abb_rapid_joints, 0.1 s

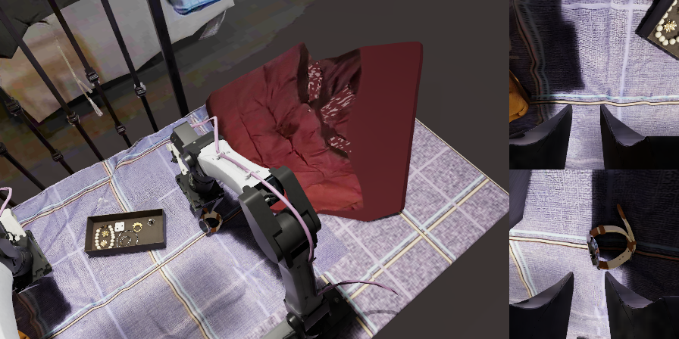R joints 1 111 83 -53 -11 6, 362 -165 91, 16 20 -97, -5 -98 -21, 30. L joints -1 110 94 -53 0 -1, 417 203 146, 37 0 -93, 0 -100 0, 27. Camera -37 -30 958, 41 -31 -86, -60 -80 0
T_ROB_R: MoveAbsJ [1.2,110.6,83.0,-52.9,-11.5,5.7], vmax, fine, tool0;
T_ROB_R: g_MoveTo 30.2;
T_ROB_L: MoveAbsJ [-0.8,109.7,93.9,-52.7,0.0,-0.6], vmax, fine, tool0;
T_ROB_L: g_MoveTo 26.8;

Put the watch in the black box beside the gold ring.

T_ROB_R: MoveAbsJ [-0.1,108.3,77.5,-48.8,-15.6,-3.6], vmax, fine, tool0;
T_ROB_R: g_MoveTo 30.3;
T_ROB_L: g_MoveTo 26.1;
